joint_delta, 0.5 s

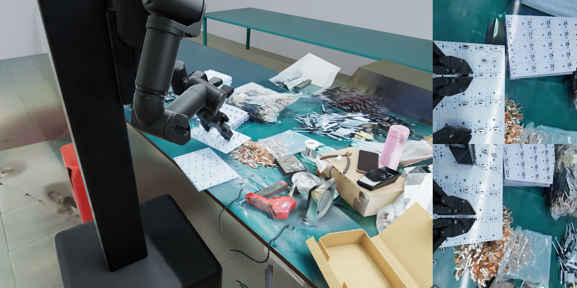R joints 20 -11 30 -124 -18 60 -25, 292 -33 88, 53 20 -82, 34 -94 0, 7. L joints 4 26 -47 -117 83 18 86, 252 80 88, 28 10 -95, 35 -94 0, 7. Camera -310 -1006 751, 41 75 -52, 88 -48 0

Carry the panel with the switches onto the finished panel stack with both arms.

R358559553622433513432494 L459560569519584536465494
